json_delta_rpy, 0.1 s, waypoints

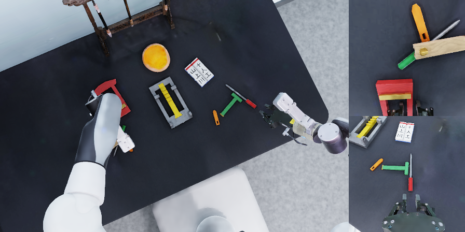R 380 -283 66, 58 36 -73, 53 -85 0, 21. L 594 228 14, 25 7 -97, -23 97 1, 29. Camera 332 64 1274, 11 -4 -99, -34 -94 0

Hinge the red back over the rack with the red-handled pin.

{"right": {"position": {"x": 16.2, "y": 8.6, "z": -17.7}, "rotation": {"roll": 0.2, "pitch": -0.2, "yaw": -0.2}, "grip": 0.32}, "left": {"position": {"x": -0.2, "y": -0.2, "z": 0.4}, "grip": 0.44}}
